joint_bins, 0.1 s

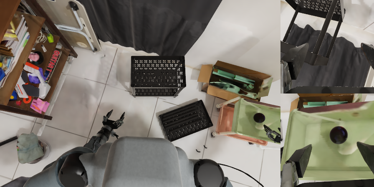R joints -160 50 112 106 70 -35 -35, 198 -630 451, 59 1 -81, -13 -99 -10, 75. L joints 111 -36 -2 -125 136 17 24, 253 148 262, 80 -33 -50, 16 92 -34, 80. Camera 108 9 1445, 22 1 -98, 6 -100 0

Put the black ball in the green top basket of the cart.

done
